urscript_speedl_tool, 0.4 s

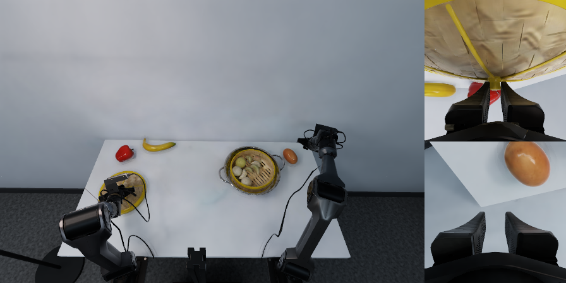R 491 797 607, 18 86 47, -93 0 36, 23. L -411 892 429, -26 64 72, -94 -1 -33, 13. Camera 951, 2 78 62, 100 -2 0

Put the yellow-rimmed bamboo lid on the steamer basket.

speedl(in_tool([0.000, 0.000, 0.000, 0.00, 0.00, 0.00]), a=5) # right
rq_move(194) # right
speedl(in_tool([-0.062, -0.006, -0.057, -0.02, 0.00, 0.04]), a=5) # left
rq_move(255) # left
